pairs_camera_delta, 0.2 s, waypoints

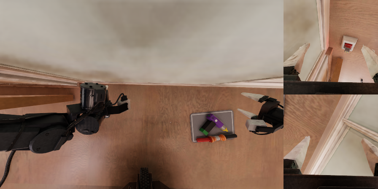R 488 40 405, -25 -42 87, -43 -76 -49, 100. L -160 19 395, -13 -30 95, -1 95 30, 99. Camera 605, 0 3 -100

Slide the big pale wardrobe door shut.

R: position x=+8 y=+1 z=-1 rotation rx=-0.2 ry=+1.3 rz=+1.1 grip=+1 | L: position x=+0 y=+0 z=+0 rotation rx=+0.2 ry=+0.1 rz=-0.1 grip=+1
